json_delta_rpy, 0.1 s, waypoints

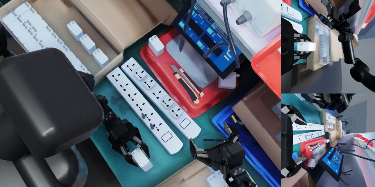R 389 -153 168, 17 91 -38, 98 -19 0, 107. L 182 -112 150, 8 -90 -43, -100 -5 -8, 31. Camera 128 -190 1200, 15 22 -96, 82 -57 0

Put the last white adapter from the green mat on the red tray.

{"right": {"position": {"x": 0.0, "y": -0.9, "z": -0.2}, "rotation": {"roll": -0.2, "pitch": 0.1, "yaw": -0.3}}, "left": {"position": {"x": 24.8, "y": 31.9, "z": 27.5}, "rotation": {"roll": -8.5, "pitch": -2.1, "yaw": 2.7}, "grip": 0.18}}
